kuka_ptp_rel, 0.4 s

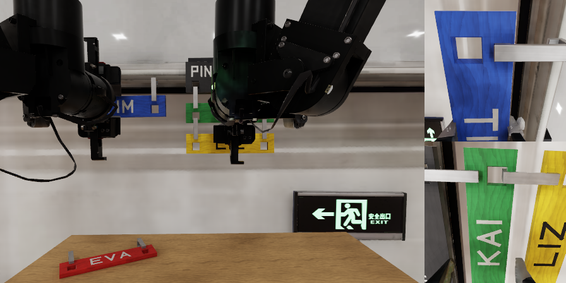R joints 47 111 51 63 48 89, 419 -40 161, 100 -1 -1, -1 -1 -100, 47. L joints -31 97 33 65 -31 -89, 415 153 167, 100 0 -1, 1 1 100, 36. Camera -34 -12 114, 100 1 -2, 1 -100 -1

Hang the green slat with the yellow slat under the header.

R: PTP_REL {A1 -0.28, A2 0.11, A3 0.14, A4 -0.04, A5 -0.25, A6 0.01}
R: GRIP(46.5)
L: PTP_REL {A1 -0.03, A2 -0.07, A3 0.03, A4 -0.09, A5 -0.02, A6 0.02}
L: GRIP(22.1)
